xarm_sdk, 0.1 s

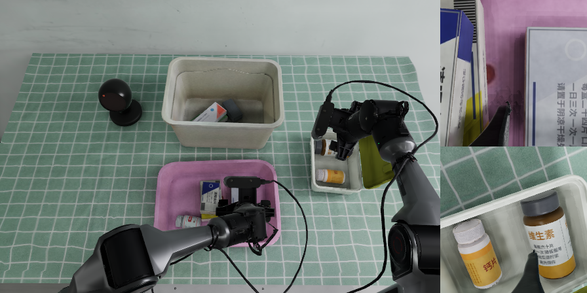R 410 -302 148, 32 2 -95, 89 -33 30, 57. L 258 -62 25, 42 1 -91, -1 -100 -2, 80. Camera 5 -3 862, 46 0 -89, 0 -100 0
right.set_servo_cartesian([410.5, -302.2, 148.0, 162.6, -7.0, 71.7])
right.set_gripper_position(489)
left.set_servo_cartesian([257.5, -61.8, 25.4, -178.9, -24.9, -0.9])
left.set_gripper_position(681)

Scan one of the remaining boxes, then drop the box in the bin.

right.set_servo_cartesian([408.0, -292.9, 159.7, 159.5, -7.1, 70.3])
right.set_gripper_position(485)
left.set_servo_cartesian([260.5, -61.9, 23.5, -179.5, -24.9, -0.3])
left.set_gripper_position(686)
